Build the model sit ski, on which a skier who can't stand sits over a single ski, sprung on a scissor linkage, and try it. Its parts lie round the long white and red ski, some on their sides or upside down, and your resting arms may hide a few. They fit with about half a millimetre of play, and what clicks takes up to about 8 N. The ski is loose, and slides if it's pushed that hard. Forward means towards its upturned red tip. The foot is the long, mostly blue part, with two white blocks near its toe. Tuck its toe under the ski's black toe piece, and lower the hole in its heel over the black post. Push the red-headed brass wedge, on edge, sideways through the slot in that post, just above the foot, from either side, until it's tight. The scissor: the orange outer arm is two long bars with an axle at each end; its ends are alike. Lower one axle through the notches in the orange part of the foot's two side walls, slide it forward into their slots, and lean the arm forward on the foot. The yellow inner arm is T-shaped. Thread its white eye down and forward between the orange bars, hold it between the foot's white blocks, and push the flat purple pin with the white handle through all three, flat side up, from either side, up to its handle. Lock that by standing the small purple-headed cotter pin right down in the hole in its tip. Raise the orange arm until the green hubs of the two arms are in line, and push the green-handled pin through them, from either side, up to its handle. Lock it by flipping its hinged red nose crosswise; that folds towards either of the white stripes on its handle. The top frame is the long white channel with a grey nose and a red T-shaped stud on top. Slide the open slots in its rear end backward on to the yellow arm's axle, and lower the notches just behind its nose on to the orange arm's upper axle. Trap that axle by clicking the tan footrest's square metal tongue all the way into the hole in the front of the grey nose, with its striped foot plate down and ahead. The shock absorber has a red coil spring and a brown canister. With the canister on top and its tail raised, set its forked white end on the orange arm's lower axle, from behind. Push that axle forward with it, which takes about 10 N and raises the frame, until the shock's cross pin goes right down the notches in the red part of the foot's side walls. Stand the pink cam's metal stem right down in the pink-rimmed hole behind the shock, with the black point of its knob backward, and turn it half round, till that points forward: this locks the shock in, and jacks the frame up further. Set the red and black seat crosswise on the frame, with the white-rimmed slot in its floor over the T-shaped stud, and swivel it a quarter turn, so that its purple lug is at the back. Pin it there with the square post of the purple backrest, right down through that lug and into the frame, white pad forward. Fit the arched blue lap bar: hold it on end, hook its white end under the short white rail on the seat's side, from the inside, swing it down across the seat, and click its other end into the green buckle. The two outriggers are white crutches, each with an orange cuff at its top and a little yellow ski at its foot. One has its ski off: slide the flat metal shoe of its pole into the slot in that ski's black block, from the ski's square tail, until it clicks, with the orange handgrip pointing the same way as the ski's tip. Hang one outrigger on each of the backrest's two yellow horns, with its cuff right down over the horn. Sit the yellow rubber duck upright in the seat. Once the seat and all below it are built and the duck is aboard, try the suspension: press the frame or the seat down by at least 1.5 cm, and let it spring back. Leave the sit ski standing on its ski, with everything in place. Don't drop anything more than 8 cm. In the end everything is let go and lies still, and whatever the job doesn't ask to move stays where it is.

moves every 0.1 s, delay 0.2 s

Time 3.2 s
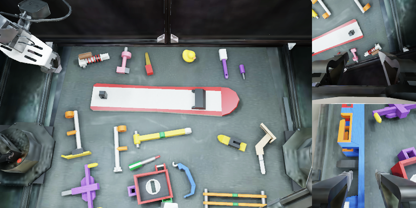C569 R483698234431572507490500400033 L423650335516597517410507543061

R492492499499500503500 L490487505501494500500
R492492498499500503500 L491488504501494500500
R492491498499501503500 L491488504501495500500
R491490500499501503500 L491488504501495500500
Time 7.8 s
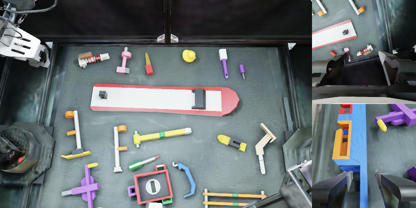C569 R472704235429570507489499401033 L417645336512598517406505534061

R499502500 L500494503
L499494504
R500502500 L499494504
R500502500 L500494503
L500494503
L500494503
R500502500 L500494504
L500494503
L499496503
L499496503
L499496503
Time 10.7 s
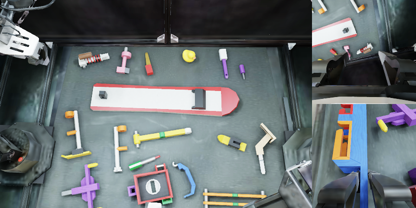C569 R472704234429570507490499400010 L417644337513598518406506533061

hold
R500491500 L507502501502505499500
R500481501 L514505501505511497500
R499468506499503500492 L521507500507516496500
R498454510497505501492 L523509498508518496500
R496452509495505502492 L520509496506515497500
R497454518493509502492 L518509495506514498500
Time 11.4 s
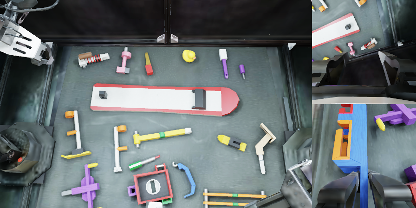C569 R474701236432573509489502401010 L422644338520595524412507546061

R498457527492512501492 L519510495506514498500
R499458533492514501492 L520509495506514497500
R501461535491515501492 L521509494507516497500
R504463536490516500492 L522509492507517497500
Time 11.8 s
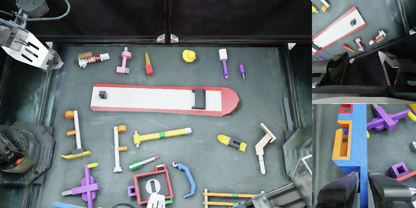C569 R474692244435575512477496403010 L429646338528592529420506560061

R504468531491513500492 L520508492506515497500
R508472532491514500492 L521507491507515496500
R510472533490515499492 L522508490508516496500
R509475527492512500492 L519507490507513497500
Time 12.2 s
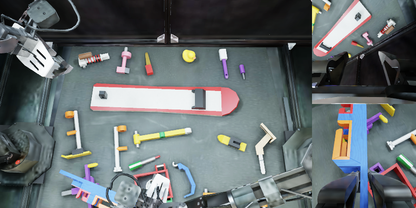C569 R476685256440578516460488409010 L435647336537587531432503573061

R512476529491513499492 L520506489507514497500
R515476530490514499492 L521507488508516496500
R512478524491512499492 L517507490507513497500
R515478526490513499492 L519506487508513496500
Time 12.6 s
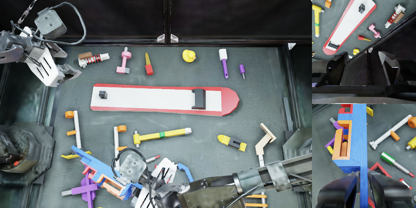C569 R481680265446582517445481418010 L442648334547582533445498583061

R519477527488515499492 L521506486509516496500
R515479522491512499492 L517505487507513497500
R517478522490513499492 L517505486508513496500
R521477523487514499492 L519505483510515496500
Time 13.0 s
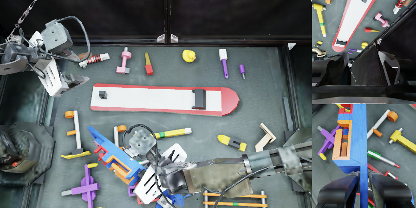C569 R486675274451586516432475431010 L448648330556576533458492590061

R516480516490511500492 L516505485507513497500
R519479520489512499492 L516505483508513496500
R524478518486513498492 L518505482510515495500
R518481512489510500492 L515505483507512496500
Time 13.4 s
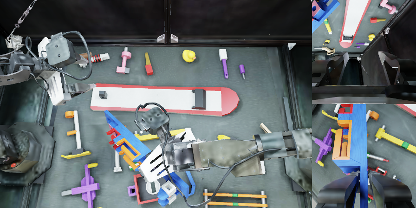C569 R493670281456589513423470444010 L453648327565569533470484594061

R520479514488511500492 L515505482508512496500
R525477513486512499492 L516504482510513495500
R531472512482514499492 L521503477513516493500
R532470513481515499492 L522504475514516492500
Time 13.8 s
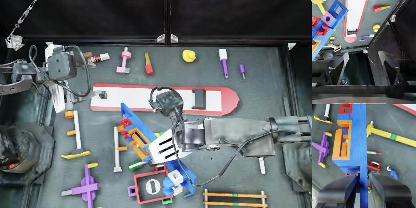C569 R501664285460591504415465460010 L459647322574560530483473595061

R528472508483512500492 L523505475514515491500
R524476503485509500492 L523505475515515491500
R514484500491505501492 L525507474515515491500
R506492499496503501492 L527510474515515491500
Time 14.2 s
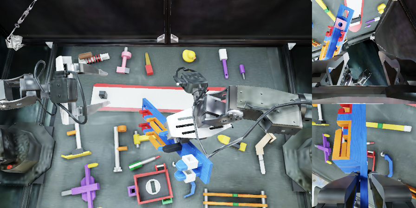C569 R511656288461592492410460482010 L467646315585545525496458590061

R502497499 L530516473513514492500
R501498499 L531521474510513493500
R500497499 L530522475508512494500
R501497499 L527524473506513495500
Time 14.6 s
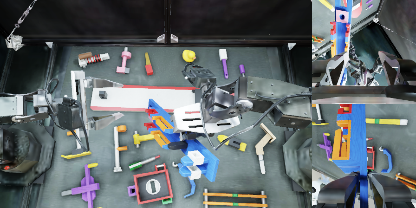C569 R512655288461592490410460485010 L477648307593531518504443582061

R500497499 L522524472504513496500
R500497499 L518522473503511497500
R500497499 L513519477501509498500
R500497499 L511516482500507499500
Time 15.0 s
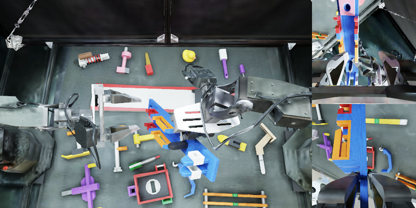C569 R512655288461592490410460485010 L486654300597524507510437577061

R500497499 L509515486500505500500
R500497499 L509512488499504500500
R500497499 L508509489499504500500
R500497499 L506505491
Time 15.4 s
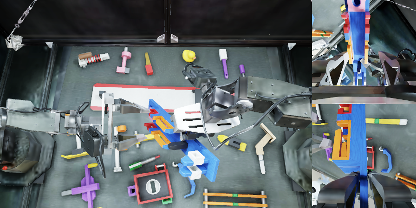C569 R512654288461592490410460485010 L490658296597523502514436576061

L507502493
L508501494
L509502495
L508502496
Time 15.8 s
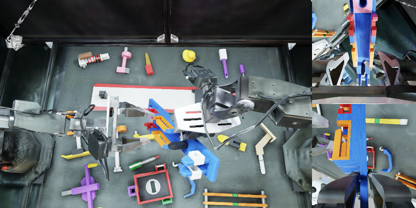C569 R512654288461591490410460485010 L493660295597523500515437576061

L505501495
L502499495
L501499495
L501499495
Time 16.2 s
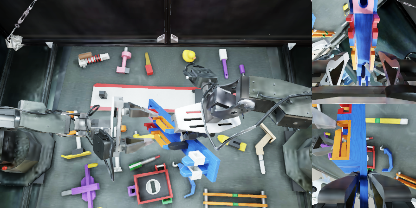C569 R512654288460591490410459485010 L494661295597523500515437576061

L501499495
L500500495
L500499495
L500500495
L500500495
L500500495
L500499495
L500499496
L501498495
L500499496
L507500495501500499500
L513501494501499499500
L515501493
L513500494
L510500496
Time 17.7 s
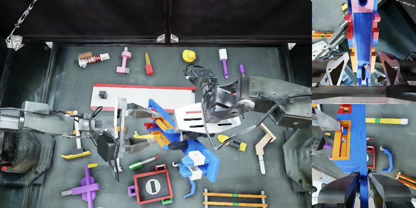C569 R512654288460591490410459485010 L498661294597523501514436575061

L509501496
L508501497
L508500496
L508500496
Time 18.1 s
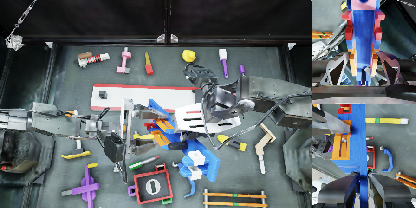C569 R512654288460591490410459485010 L501662294597523502514436576061

L505500496
L502499495
L501498495
L501498495
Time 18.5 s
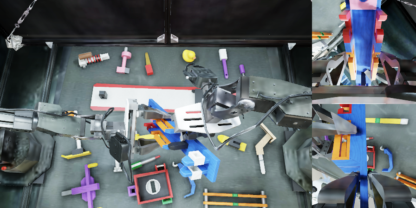C569 R512654288460591490410459485010 L503662294597523502514436576061

L500499495
L500499495
L500498495
L500498495
L500498495
L500499495
L500498495
L500498495
L500499495
L500499495
L500498495
L500498495
L500499495
L500498495
L500498495
L500499495
L500499495
L500499496
L500498498
L499500499
hold
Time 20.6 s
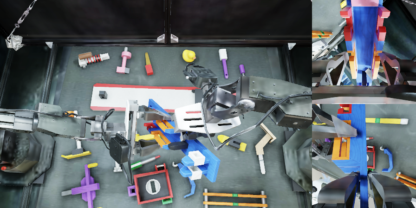C569 R512654288460591490410459485010 L503662293597522501514436576061

L499500499500499500460
L499500500500499500460
L499500499500500500460
L499500499500500500460
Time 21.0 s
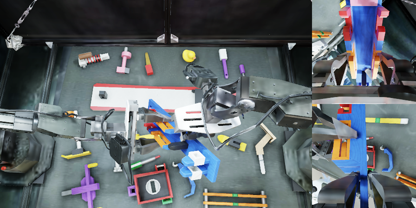C569 R512654288460591490410459485010 L503662293598522502513436576050

L499500500500500500460
L499500499
L499500499
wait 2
R500500501500500500514
R500500501500500500514
R500500501500500500511
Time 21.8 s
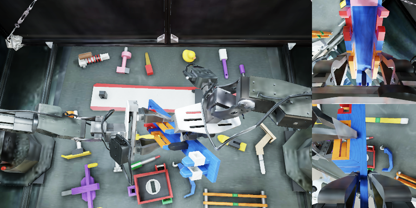C569 R512654288460591490410459485011 L503662293598522502513436576050

hold
hold
hold
hold
